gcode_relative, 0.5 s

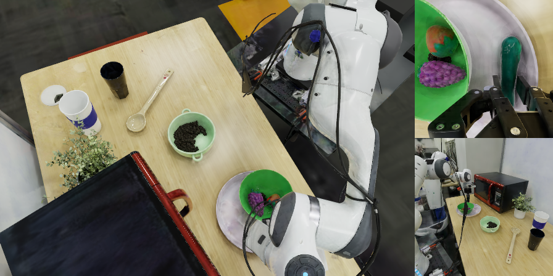R 584 344 33, -21 -24 -95, 52 79 -32, 28. Camera 795 338 940, -30 -34 -89, -74 68 -1

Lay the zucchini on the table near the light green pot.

G91 G1 X-1.3 Y-1.7 Z-4.2 A0.0 B0.0 C0.0 S29.1
